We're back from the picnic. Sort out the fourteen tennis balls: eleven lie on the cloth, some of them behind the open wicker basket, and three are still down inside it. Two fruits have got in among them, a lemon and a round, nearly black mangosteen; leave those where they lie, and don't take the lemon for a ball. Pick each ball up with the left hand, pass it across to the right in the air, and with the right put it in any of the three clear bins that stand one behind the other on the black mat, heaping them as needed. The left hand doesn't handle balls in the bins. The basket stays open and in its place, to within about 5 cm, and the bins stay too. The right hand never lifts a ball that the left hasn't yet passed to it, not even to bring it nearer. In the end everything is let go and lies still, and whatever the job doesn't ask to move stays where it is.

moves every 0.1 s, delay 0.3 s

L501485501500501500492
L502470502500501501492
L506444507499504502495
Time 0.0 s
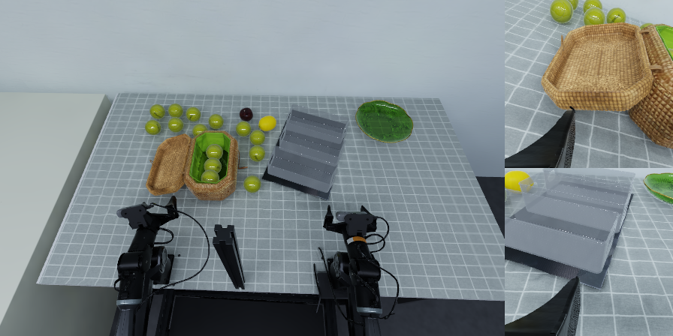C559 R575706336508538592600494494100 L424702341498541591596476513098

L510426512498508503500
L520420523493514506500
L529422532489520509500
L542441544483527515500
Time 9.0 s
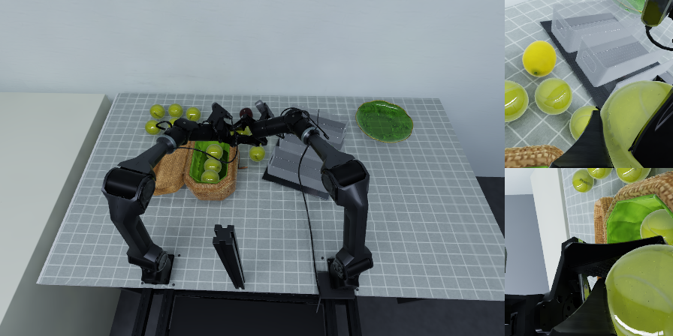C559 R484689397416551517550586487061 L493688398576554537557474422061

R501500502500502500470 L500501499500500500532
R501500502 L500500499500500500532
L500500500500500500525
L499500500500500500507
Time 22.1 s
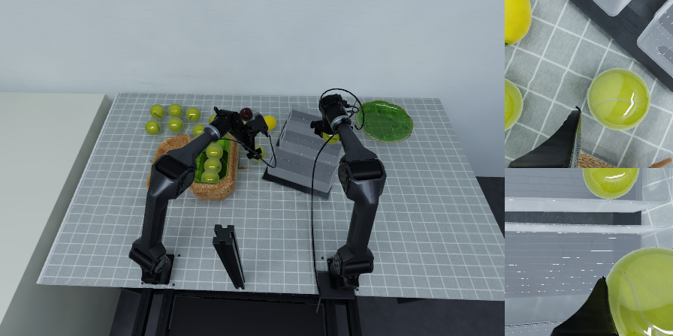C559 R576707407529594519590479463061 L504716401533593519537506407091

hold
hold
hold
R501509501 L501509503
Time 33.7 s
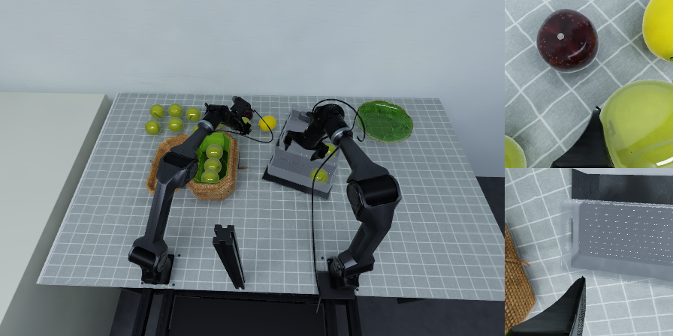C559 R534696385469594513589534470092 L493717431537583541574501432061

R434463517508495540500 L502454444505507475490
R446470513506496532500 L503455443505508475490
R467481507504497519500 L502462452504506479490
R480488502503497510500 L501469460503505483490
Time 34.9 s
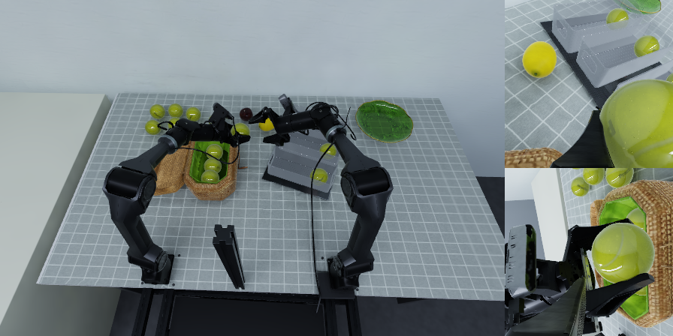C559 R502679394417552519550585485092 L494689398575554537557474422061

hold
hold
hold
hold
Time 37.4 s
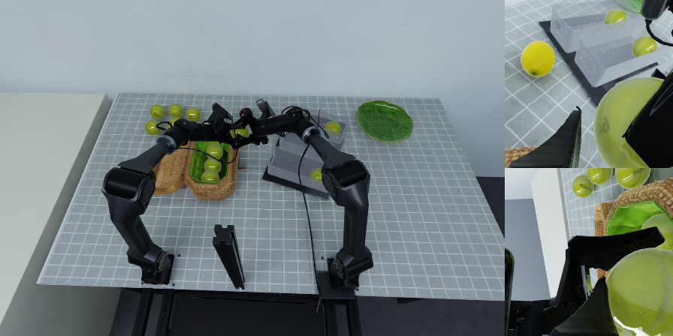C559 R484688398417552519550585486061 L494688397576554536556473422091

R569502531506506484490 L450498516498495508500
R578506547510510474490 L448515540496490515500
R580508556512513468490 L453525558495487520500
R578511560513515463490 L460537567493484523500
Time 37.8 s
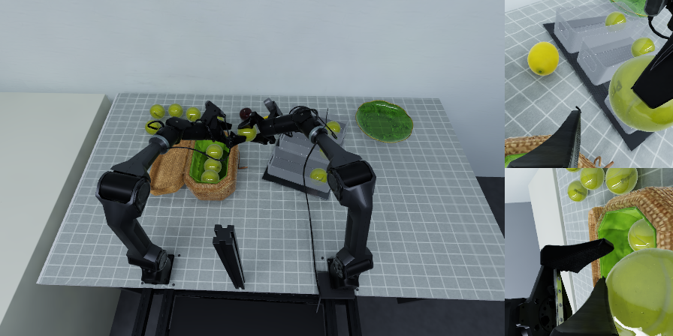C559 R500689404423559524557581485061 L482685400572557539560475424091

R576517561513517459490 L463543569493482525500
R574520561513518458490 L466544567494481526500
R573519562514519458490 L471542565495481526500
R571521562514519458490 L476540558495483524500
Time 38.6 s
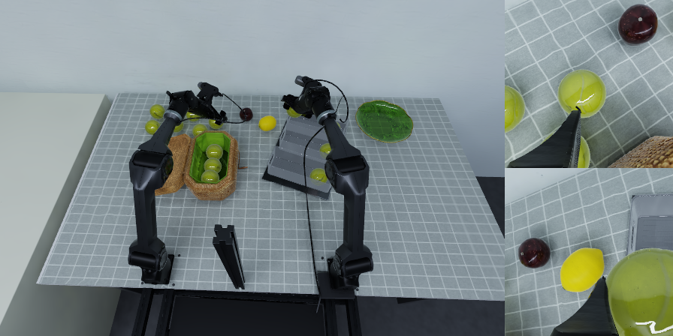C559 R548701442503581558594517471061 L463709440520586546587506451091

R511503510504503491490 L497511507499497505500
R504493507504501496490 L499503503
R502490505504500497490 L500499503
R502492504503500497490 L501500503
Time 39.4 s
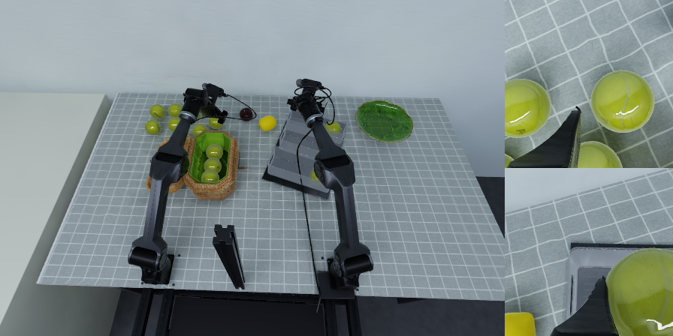C559 R556706448523575562593500464061 L461716445508589544589513457091

hold
hold
hold
hold
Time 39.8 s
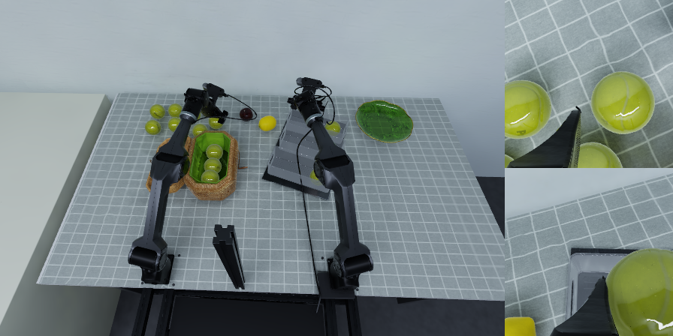C559 R556706448524575562593500464061 L461716445508589544589514457091

hold
hold
hold
hold
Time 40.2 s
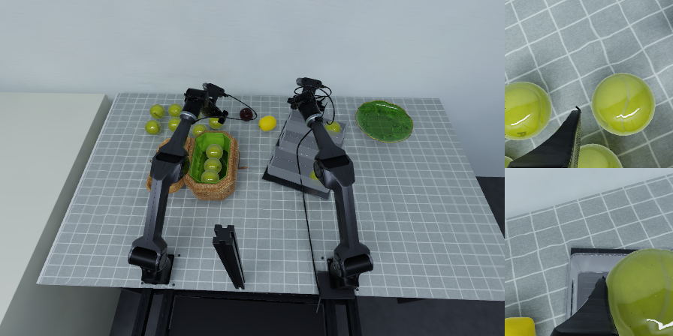C559 R556706448524575562593500464061 L461716445508589545589514457091

hold
R499511500 L500508503
R499521501 L500516505
R499537502 L499530509
R499546503 L499540511
R499544503 L498538510
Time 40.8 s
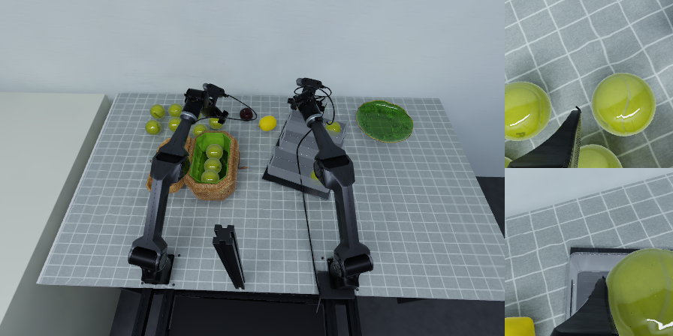C559 R557710448524575561593500464061 L462719446508589545589514457091

R499538502 L497531509
R499527501 L497519508
R499520501 L498509508
R499512501 L498502507
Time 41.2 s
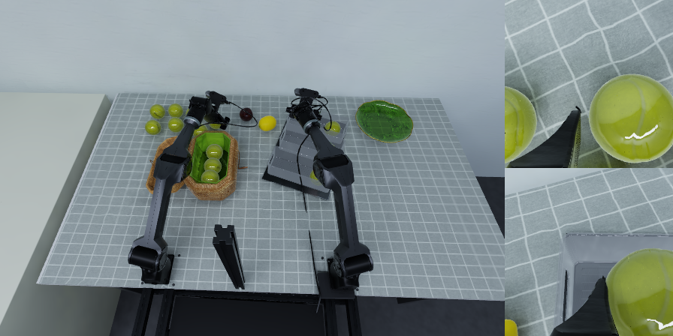C559 R556722448524575561593499464061 L462732448508590543589513456091

R499509500 L498498505
R499509498499500500518 L498496504
R499509498499500500518 L498495504
R500509498499500500514 L498495503502500500460
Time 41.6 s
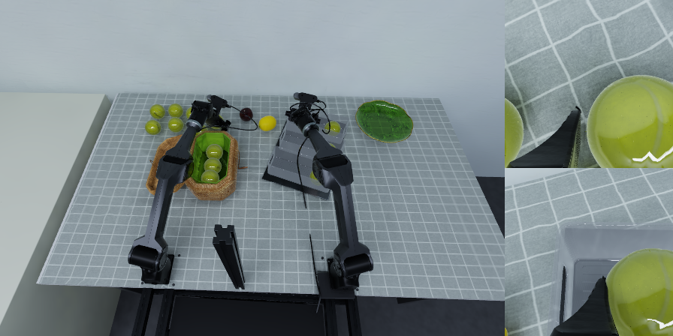C559 R556724449524574563593500464062 L462735449508590543589513456091

R500509497 L497496502502500500460
R500497497 L498498501501500500460
R500484496 L498497501500500500469
R494463489497499503500 L498497501500500500470
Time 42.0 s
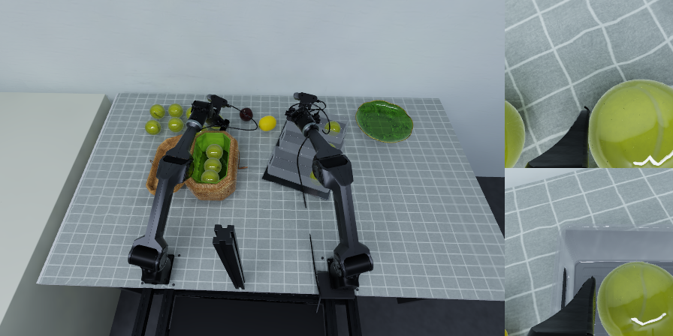C559 R556724450524573564593500464077 L462735449508589545589514457062

R487442482496497507500 L498498500500500500470
R470432469496493516514 L499488497
R455433457495490523514 L501475494500501499490
R444445446492486530508 L508453485502504495490
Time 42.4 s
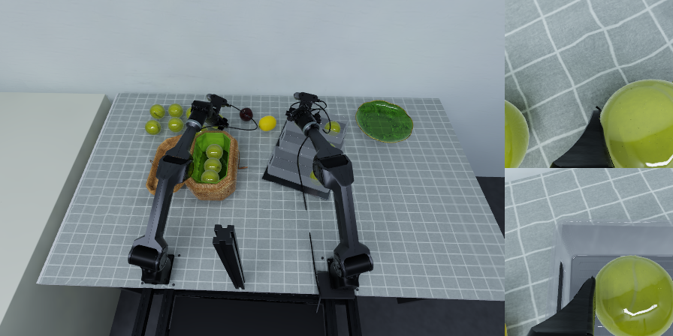C559 R555716445521578560593502465081 L462734450508589545589514456061

R440456440488484533500 L514437477503507491490
R439463439487483535500 L524430466505510485490
R441465439487483537500 L531429460507512481490
R442465439487482538500 L538436452507514478490
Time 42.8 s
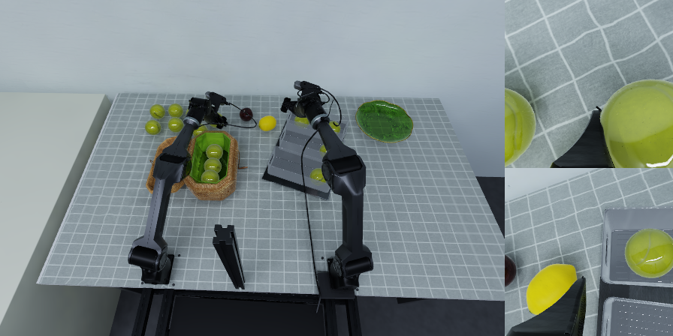C559 R540700432493583556593526474092 L463724445512589543588511453061

R444464440487482539500 L542441448507515477490
R445463440488483539500 L546450443507516475490
R445463440489483538500 L548455439508516474490
R454467450492486532500 L549466438508516475490
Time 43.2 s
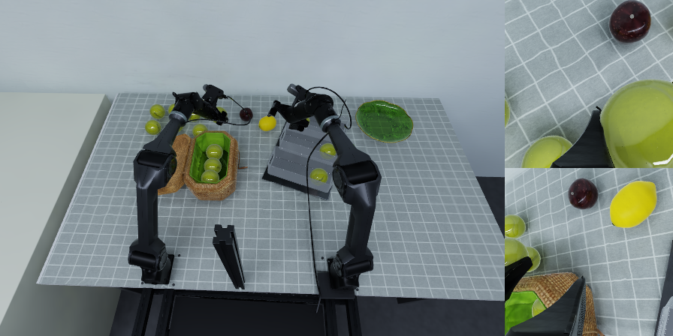C559 R520690413450578538579559483092 L472702429537582544581495441061

R463471460494489525500 L549473438507515476490
R477478476498493515500 L542485449506512481490
R487484486500495509500 L535494459505510485490
R493488493501497505500 L521497477503505490490
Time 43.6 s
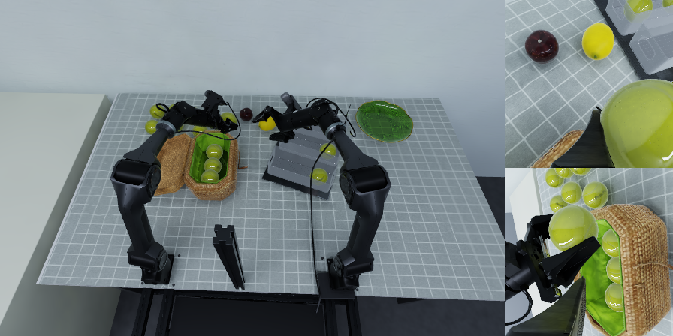C559 R504681396420556521554583483092 L487690406567563538564477426061

R496490495502498503500 L511497489502502495490
R497491496502498502500 L506495497501500497490
R497491496502498502500 L505495498
R497492496501498502500 L505496498
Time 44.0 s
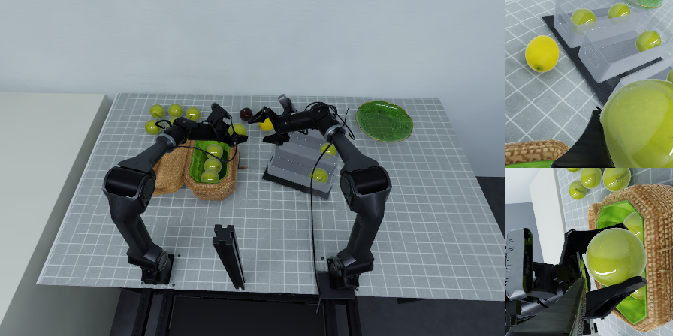C559 R502680395418554520551584483092 L492690398575555536557474422061

R497494497 L505497497
R498496498 L504497498
R499498500 L502498498
L501499499
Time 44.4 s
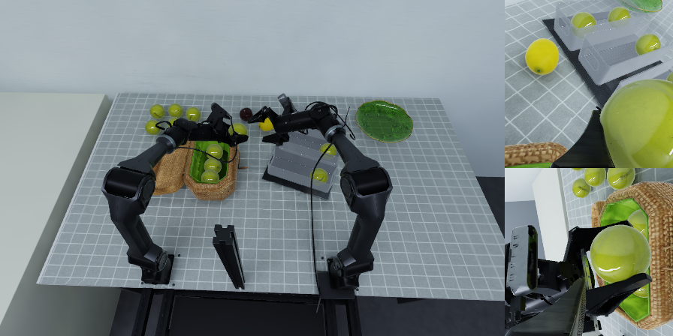C559 R501679394417552519550585485092 L493689398575554537557474422061

hold
hold
hold
hold
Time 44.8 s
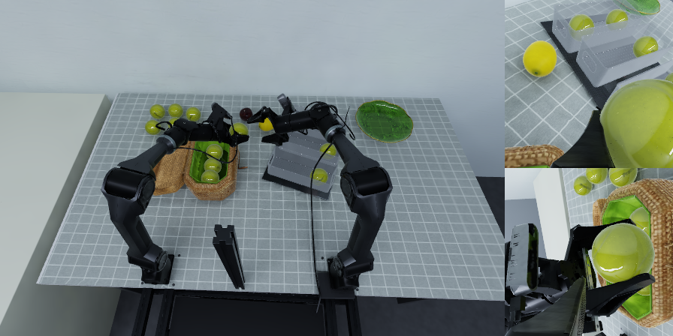C559 R501678394417552519550585485092 L493688398576554537557473422061

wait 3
R488504504
R477507507
R463517510
R456525512
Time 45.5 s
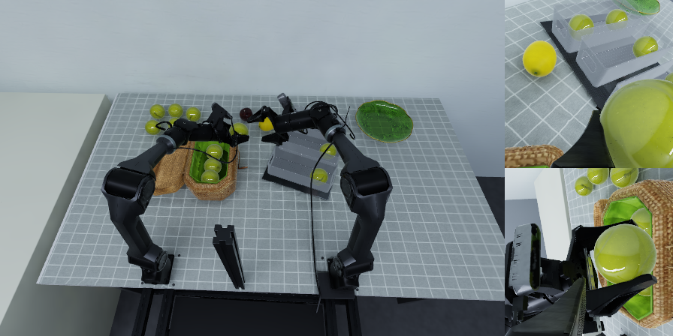C559 R499678394416551518550586486092 L493688398576554537557473422061

R462525512
R471521510
R485512508
R494506507
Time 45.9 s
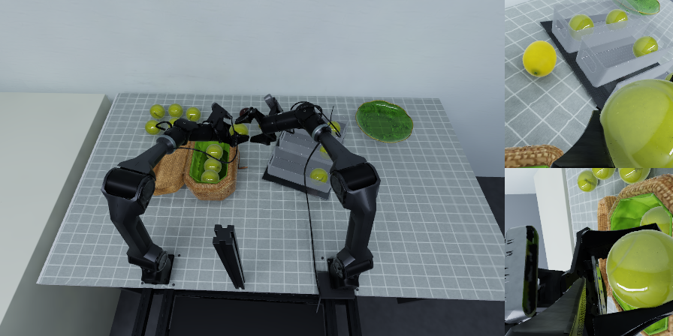C559 R486684396416552516550586487092 L493688398576554537557473422061

R499503505500503500460
R500502504500502500460
R500503504499502500460
R499501503500502500468 L501502499
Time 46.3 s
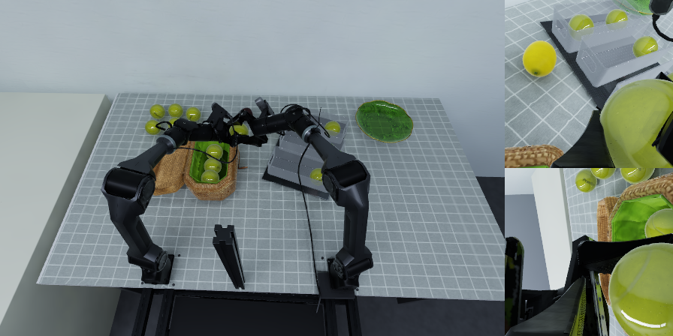C559 R484685397416552517550586487078 L493688398576554537557473422061

R499501502500502500469 L501502499
R499501502500502500469 L501502499
R500501502 L501502499499501500532
R500501502 L501501499499501500532
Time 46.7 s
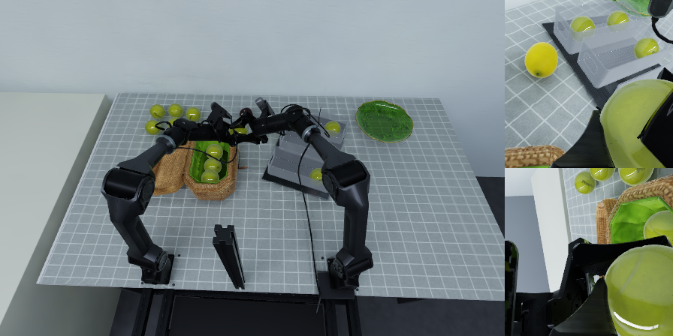C559 R484686398416552518550585486062 L493688398575554538557474422061

R500501502 L501501499499501500526
R501502499 L500502500499500500507
R513502498 L489495496
R526502498 L478488490
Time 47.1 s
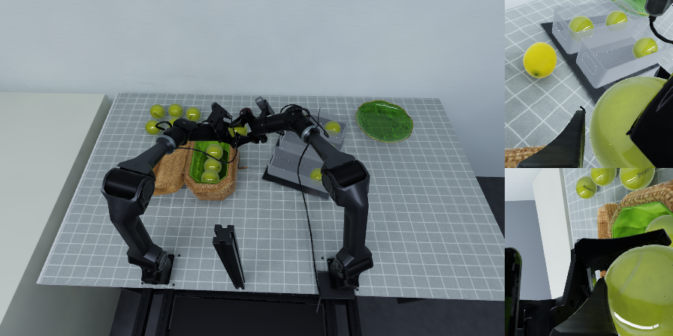C559 R483686399417552520550586486062 L493688398576554537557474422091

R548503505499500493490 L455491498496494503500
R567502514500503487490 L434495511493488507500
R580506523500506477490 L426511529486480511500
R584511529501509469490 L426520542483474514500
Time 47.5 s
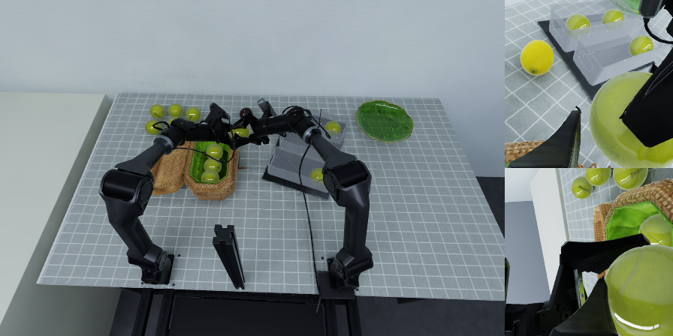C559 R489688399417553519551585484062 L489685396576554536557472422091

R585515533500511463490 L435527547481472515500
R585521536499512459490 L441532546480471516500
R581530536498513459490 L445534545480470516500
R579535536498514459490 L447534544480470516500
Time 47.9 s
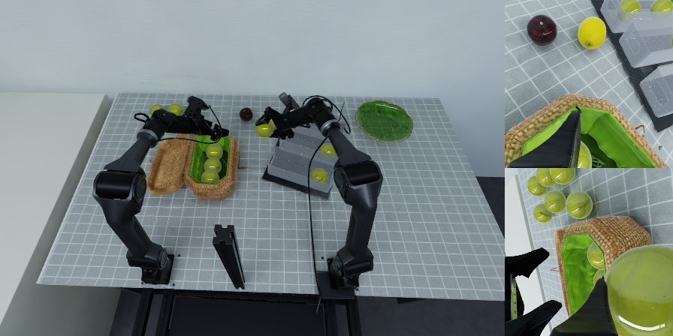C559 R514691407438574526571567478062 L467690408558570542577471443091

R561535527498512466490 L450537544480469516500
R545533520498510473490 L452539543480469517500
R526520510499506484490 L461538534483474515500
R514508505500502492490 L472535524486479512500
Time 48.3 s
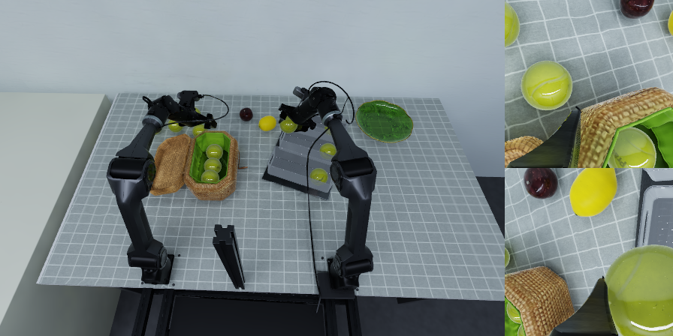C559 R537702418477593528588532466062 L452703424530588537595477477091

R507499502501500496490 L484521513493487508500
R505497502 L492508506498493504500
R505497501 L495499504501497502500
R505497501 L496495504
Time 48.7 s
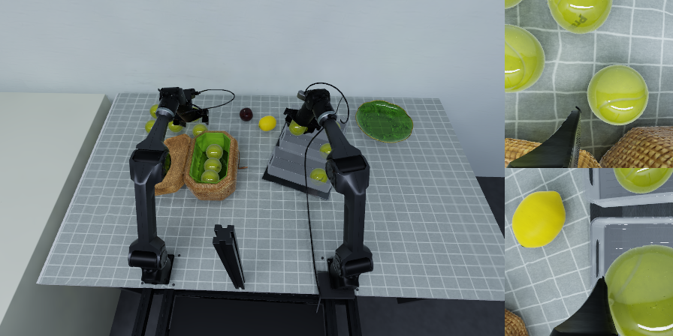C559 R543707420489596527589521461062 L443716433508597525599490504091

R504497501 L497495504
R503497501 L497496504
R502497501 L497496503
R501498500 L498498502
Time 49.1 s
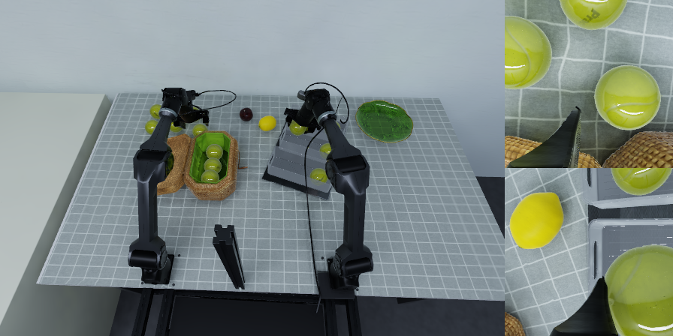C559 R544707420491596527590520461062 L443717433507597524599491506091

L499499501
hold
hold
hold
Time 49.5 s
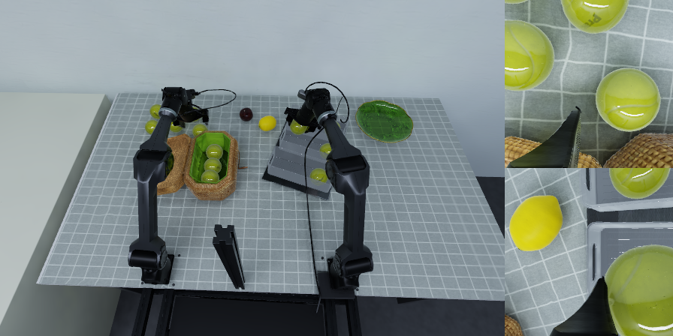C559 R544707420491596528590520461062 L442716434506597525599492506091

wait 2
R499510501499500501490 L502508503499500500500
R498520501497500501490 L506516504498500500500
R496537502496499501490 L507531505496500500500
R494553502495499502490 L509542504494500500500
R494554502496500502490 L507540503495500500500
R493547501497500502490 L505533502
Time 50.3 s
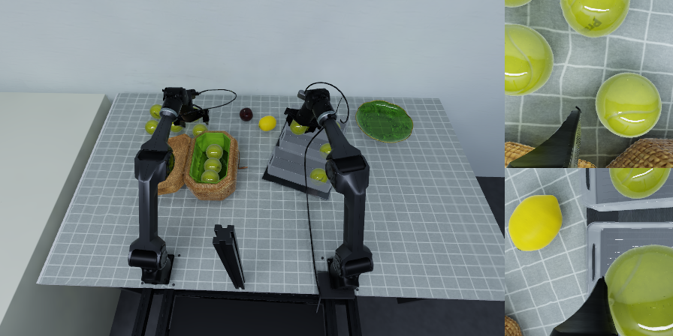C559 R544709420491596527590519462062 L443719435506597525599492506091

R494533502 L503523503
R495525502 L503518503
R496517500 L502514500
R497513499 L502511498
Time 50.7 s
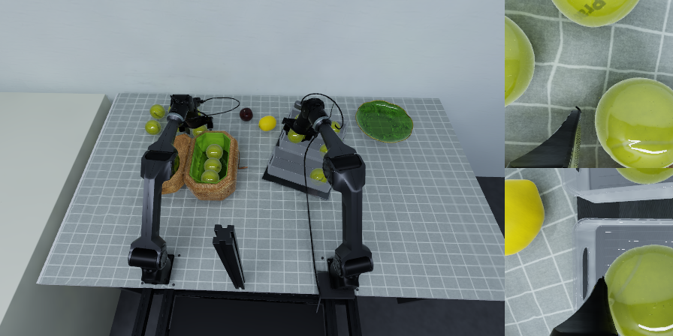C559 R543724421491597524591518462062 L445730436506598521599492507091

R497509499499501501517 L502508497
R497508498499500501517 L501507497
R497508498498501501514 L501506497499500500460
R497508498 L501506497499500500460
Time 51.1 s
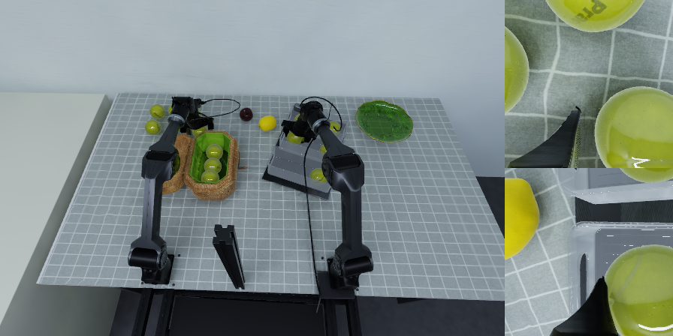C559 R543726421491597524590519462070 L445732437506597522599492507091

R499495497 L501504498499500500460
R501480497 L501500499500500500468
R495454491500499506500 L501500499500500500469
R489433485501497510500 L501500499500500500469
